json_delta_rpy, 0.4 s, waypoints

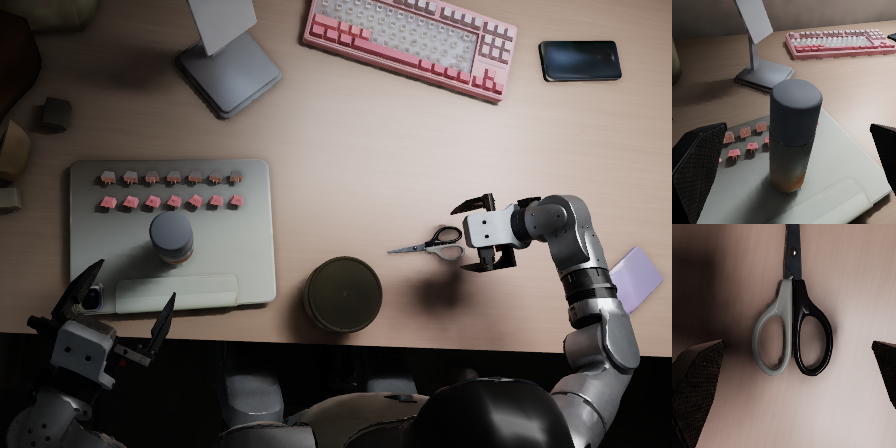R 271 -187 42, -9 44 -89, 98 20 0, 81. L 164 279 204, 89 -37 -26, -37 -93 5, 82. Camera 131 208 884, 17 -22 -96, 4 -97 23

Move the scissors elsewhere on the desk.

{"right": {"position": {"x": -1.9, "y": -1.9, "z": -29.1}, "rotation": {"roll": -0.1, "pitch": -0.2, "yaw": -0.2}, "grip": 1.00}, "left": {"position": {"x": 0.0, "y": 0.0, "z": 0.1}}}
